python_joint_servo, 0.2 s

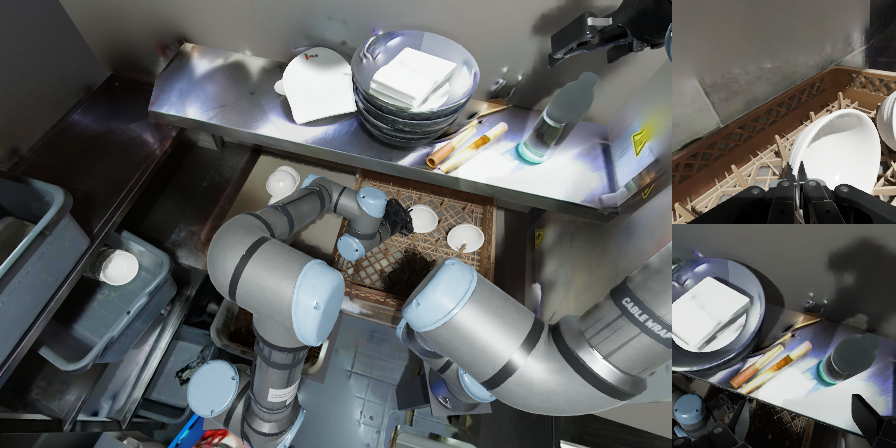R joints 44 -102 42 -53 -69 -43, 373 -356 746, 51 -1 -86, 2 -100 3, 87. L joints -121 -116 -99 -171 -74 -158, 497 -229 136, 61 -68 -42, -79 -57 -23, 5. Camera -86 38 1063, 51 -3 -86, -5 -100 0
right.servo_j([0.770, -1.779, 0.735, -0.926, -1.202, -0.754])
right.gripper.move(0.087)
left.servo_j([-2.106, -2.032, -1.722, -2.979, -1.297, -2.754])
left.gripper.move(0.005)

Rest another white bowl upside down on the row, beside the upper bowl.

right.gripper.move(0.088)
left.servo_j([-2.089, -1.863, -1.805, -2.973, -1.370, -2.625])
left.gripper.move(0.000)
